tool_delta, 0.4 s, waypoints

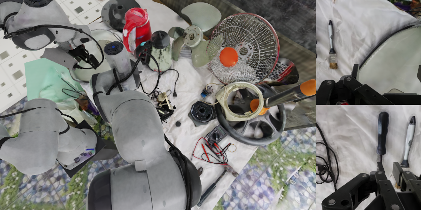R -151 790 353, 1 100 0, -91 1 42, 20. L -345 668 422, 0 100 0, -91 0 42, 88. Camera 875, 0 95 30, 100 0 0

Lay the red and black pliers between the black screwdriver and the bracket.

R510495495500501501500 L500500499501500500500
